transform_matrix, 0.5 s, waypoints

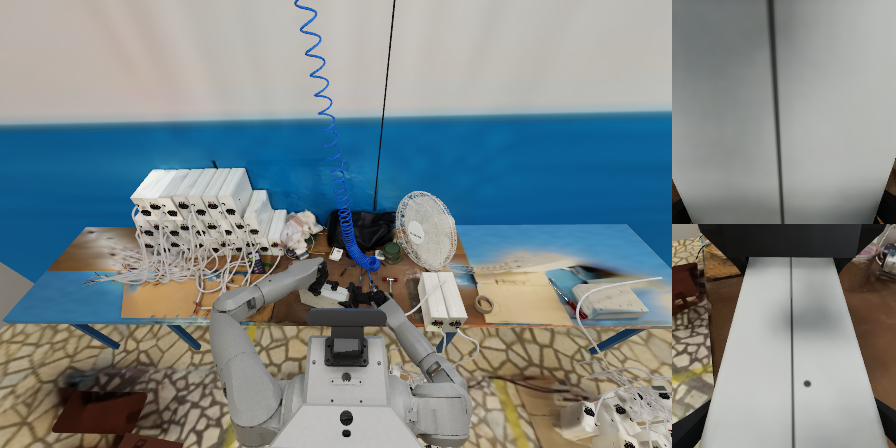R 572 14 146, 30 86 -41, 94 -34 -2, 77. L 618 142 152, 1 10 -100, -94 35 2, 77. Camera -122 2 1424, 69 3 -72, 1 -100 -3
right matrix: 0.156 0.942 0.299 0.572 0.376 -0.336 0.864 0.014 0.913 -0.022 -0.406 0.146; gripper: 0.077
left matrix: -0.348 -0.937 0.009 0.618 -0.933 0.347 0.096 0.142 -0.093 0.025 -0.995 0.152; gripper: 0.077

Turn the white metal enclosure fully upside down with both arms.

right matrix: 0.133 0.939 0.319 0.581 0.347 -0.345 0.872 0.018 0.928 -0.005 -0.372 0.147; gripper: 0.037
left matrix: -0.349 -0.937 0.022 0.627 -0.933 0.350 0.086 0.142 -0.088 0.010 -0.996 0.148; gripper: 0.036
